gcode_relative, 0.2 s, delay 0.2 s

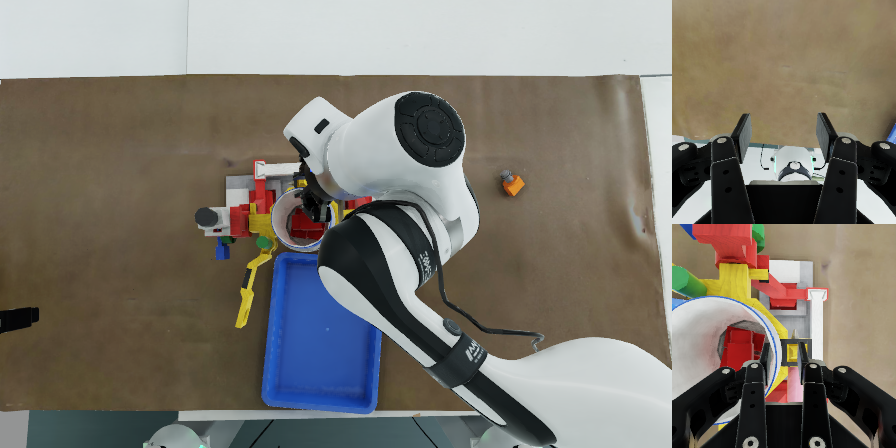R 597 62 248, 5 42 -91, 100 5 8, 29. L 388 484 308, 0 1 -100, 9 -100 -1, 58. Camera 459 2 858, 12 0 -99, -1 -100 0

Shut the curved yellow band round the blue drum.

T1 G91 G1 X-0.7 Y-1.9 Z8.9 A0.0 B0.0 C0.0 S29.0
T2 G91 G1 X0.0 Y0.0 Z0.0 A0.0 B0.0 C0.0 S58.9
